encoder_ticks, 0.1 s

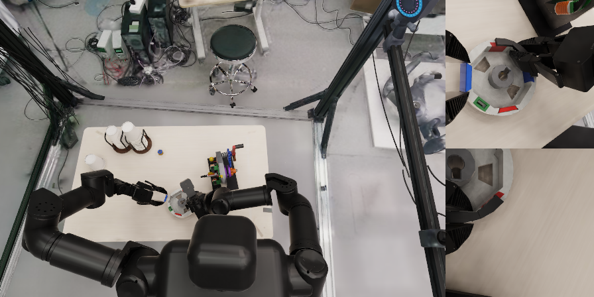R joints 121 -171 -78 -98 -107 16 -67, 320 146 18, 42 26 -87, 52 -86 0, 14. L joints 52 112 5 -103 21 -27 -26, 300 278 78, -2 -58 -81, -93 31 -21, 34. Camera 48 -5 1288, 38 0 -93, 0 -100 -1
3426,105,1166,931,831,2225,1289,14,2638,3324,2103,875,2286,1743,1750,34

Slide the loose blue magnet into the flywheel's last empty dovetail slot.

3426,105,1166,931,831,2225,1289,0,2770,3377,2179,976,2414,1661,1690,0
